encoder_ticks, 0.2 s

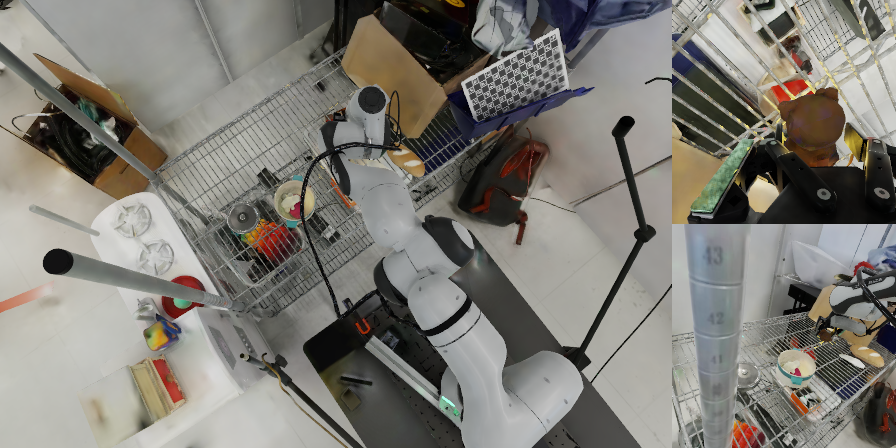R joints 7 80 -34 -54 48 141 3, 818 -177 -18, 30 -7 -95, 54 83 11, 66. Camera 313 212 1271, 19 -13 -97, -54 -84 0
2124,2963,1660,1438,2592,3656,2082,66

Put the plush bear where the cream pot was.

2122,2959,1661,1448,2597,3669,2080,66
